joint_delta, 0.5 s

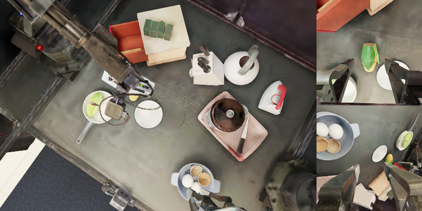R joints 40 -17 38 -31 45 -48, -161 -151 186, 0 57 -82, -27 79 55, 41. L joints -4 3 33 8 58 71, 9 165 71, 9 3 -100, 20 -98 -1, 59. Camera -101 1 726, 14 9 -99, 53 -84 0

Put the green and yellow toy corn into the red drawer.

R500500500500500500501 L502531524504450493501
